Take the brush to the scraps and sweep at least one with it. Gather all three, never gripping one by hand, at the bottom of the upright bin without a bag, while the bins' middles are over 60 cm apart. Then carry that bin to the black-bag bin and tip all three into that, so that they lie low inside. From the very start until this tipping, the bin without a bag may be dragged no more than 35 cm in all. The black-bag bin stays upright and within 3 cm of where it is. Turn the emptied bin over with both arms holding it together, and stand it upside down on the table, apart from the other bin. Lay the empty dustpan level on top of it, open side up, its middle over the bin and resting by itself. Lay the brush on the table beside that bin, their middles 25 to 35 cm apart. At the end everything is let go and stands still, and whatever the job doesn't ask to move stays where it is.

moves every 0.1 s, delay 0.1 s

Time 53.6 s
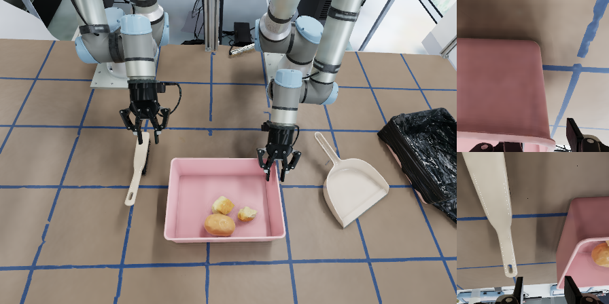C560 R450661346506570429600493502045 L547682328496571429600507501045

hold
hold
L500500500500500500460
L500500500500500500460
L500500500500500500460
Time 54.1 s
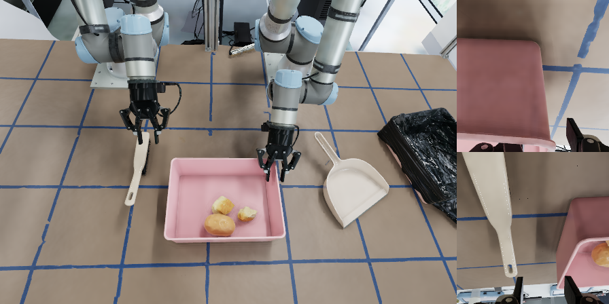C560 R450661346506570429600493502045 L547683327496571429600507502045

hold
L500500500500500500468
L500500500500500500483
L500500500500500500495
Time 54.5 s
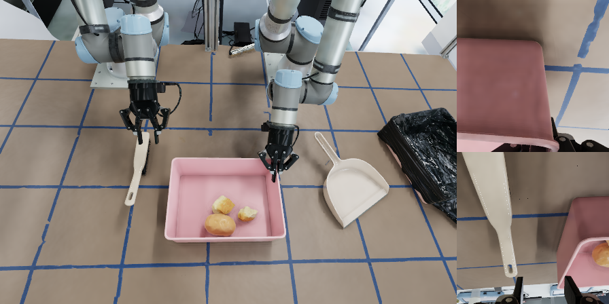C560 R450661346506570429600493502045 L547683327496571429600507502005

L500500500500500500495
L500500500500500500495
hold
hold
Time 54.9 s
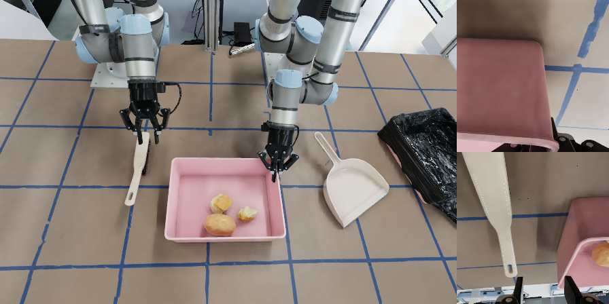C560 R450661346506570429600493502045 L547683327496571429600507502005

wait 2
L500490500499500501496
L500479500499499502495
L500457500498498504496
L501439500497497505496
L502424501496497506496
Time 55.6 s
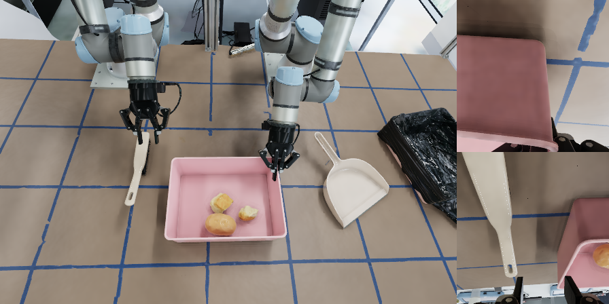C560 R450661346506570429600493502045 L547678328495570429600509502005

L504415501495497507496
L515411504496497506496
L526411507497498504496
L546419512499498501496
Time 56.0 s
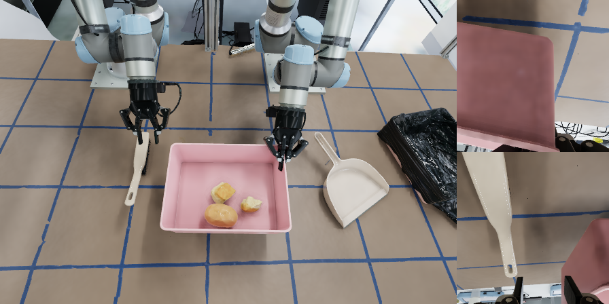C560 R450661346506570429600493502045 L548660328494568427599514504005

L563427517501499498496
L579438521503500495496
L590447524504501492496
L597454526505502491496
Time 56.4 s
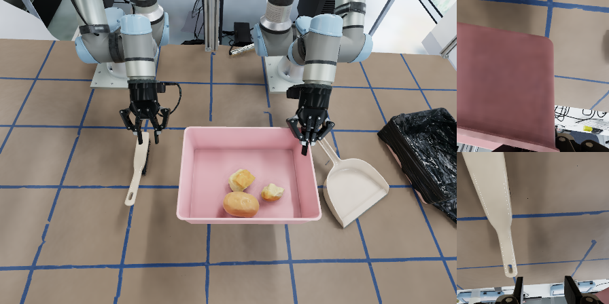C560 R450661346506570429600493502045 L562642331495568427599513505005

L600458528506502490496
L602460528506502490496
L603460528507502489496
L603461528507502489496
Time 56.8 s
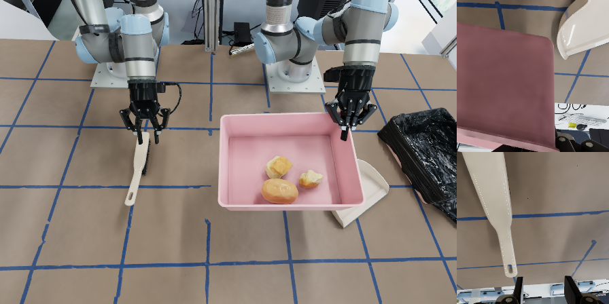C560 R450661346506570429600493502045 L586632337500572431600505504005

L604461528507502489496
L604461528507502489496
L604462528507502489496
L604462528507502489496
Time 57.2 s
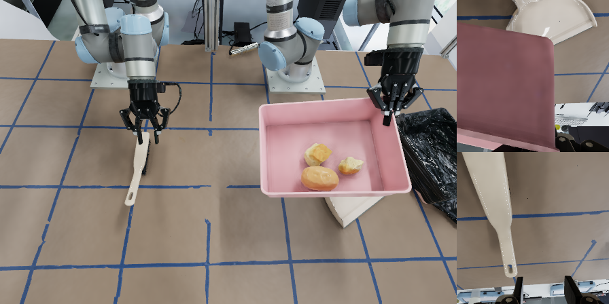C560 R450661346506570429600493502045 L611623343505576435600495503005

L604462528507502489496
L605463528507502489496
L605464528507502489496
L605464528507502489496
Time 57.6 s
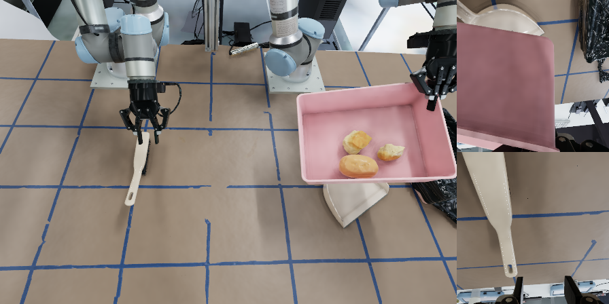C560 R450661346506570429600493502045 L636614350512579440599486500005

L606465528507502489496
L606465528507502489496
L606465527507502489496
L606466527508502489496
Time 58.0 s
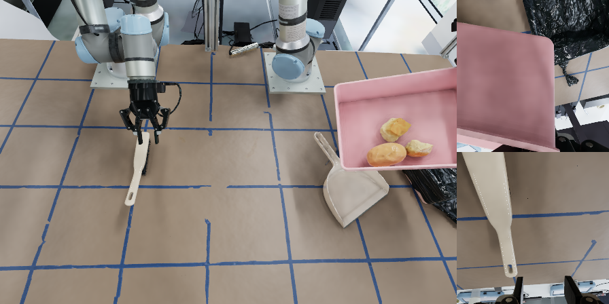C560 R450661346506570429600493502045 L661606356518581444597477498005

L607466528508502488496
L607467528508502488496
L607468528508502488496
L607468527508502488496
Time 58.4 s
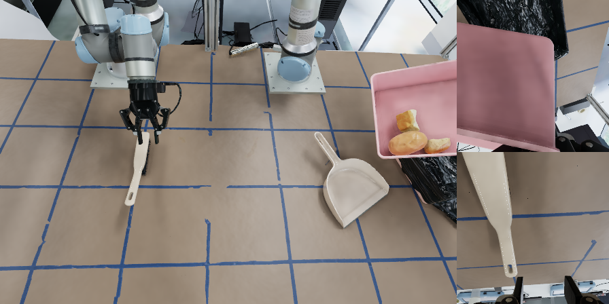C560 R450661346506570429600493502045 L684599362524582449595469495005

L607469527508502488496
L607469527508502488496
L608470527508502488496
L608470528508502488496
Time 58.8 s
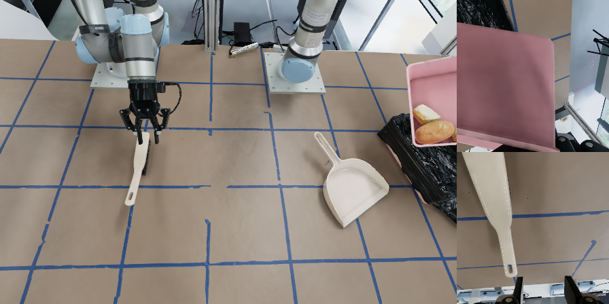C560 R450661346506570429600493502045 L712590369533583454591459490005

L608471528508502488496
L595475525507501490496
L582479521506501491496
L557485515504501494496
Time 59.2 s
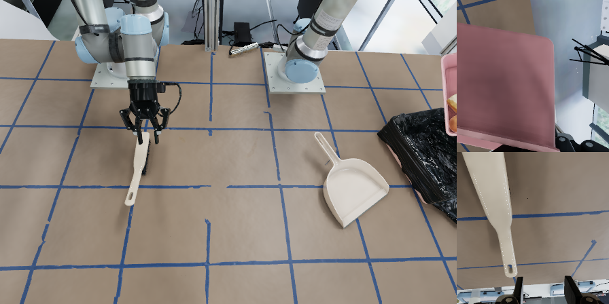C560 R450661346506570429600493502045 L738584375540582459586451486005

L536491510502500496496
L519495506
L509497503
L504498502
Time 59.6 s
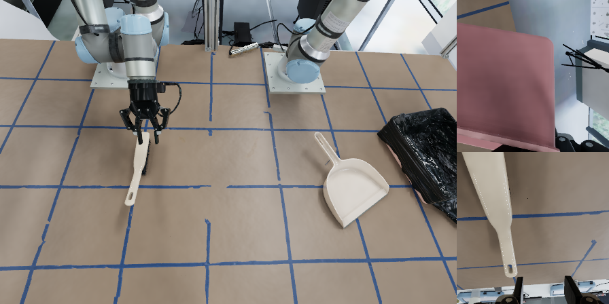C560 R450661346506570429600493502045 L748581378543581461584448484005

L503498501
L502499501
hold
hold
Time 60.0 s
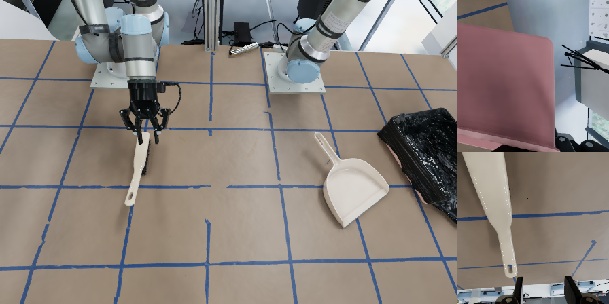C560 R450661346506570429600493502045 L749581378543581461584448485004

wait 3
L498496494502502496496
L497493488504504493496
L494487477508507485496
L491481467510510479496
L487479461512512474496
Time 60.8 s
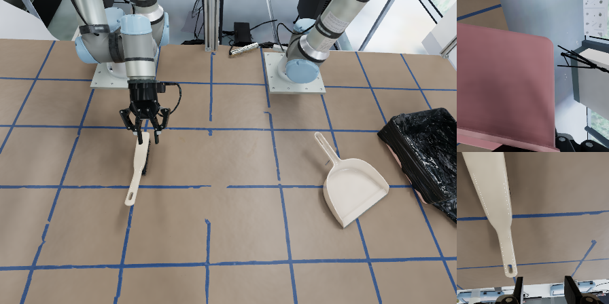C560 R450661346506570429600493502045 L749580376547580462580444481004

L484480458513514471496
L470483458513513469496
L457487459513513469496
L443492462512512468496
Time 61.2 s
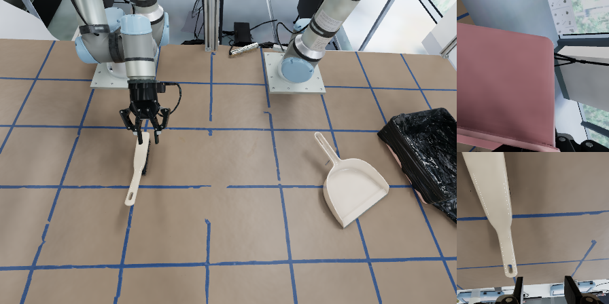C560 R450661346506570429600493502045 L746575366560571464563430466004

L433497464512511468496
L431501470510508469496
L432504475509506471496
L435508479508503472496
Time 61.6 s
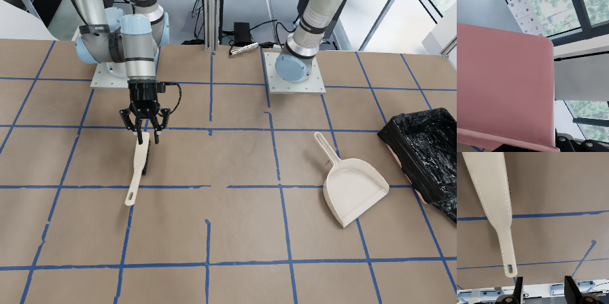C560 R450661346506570429600493502045 L732574357574557465539420454004

L436510482508502473496
L433514482507501474496
L428517482507500474496
L425520481507500474496
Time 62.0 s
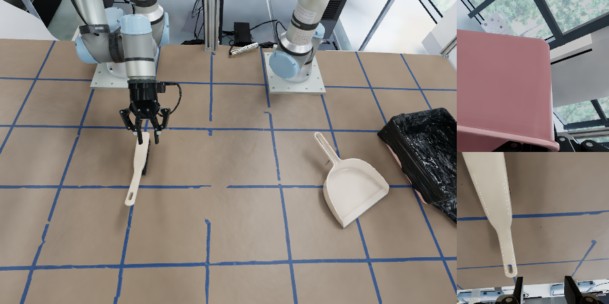C560 R450661346506570429600493502045 L717577352585541466519417447004

L422522481507500474496
L420528480507500473496
L419534480507500473496
L417539480508500473496
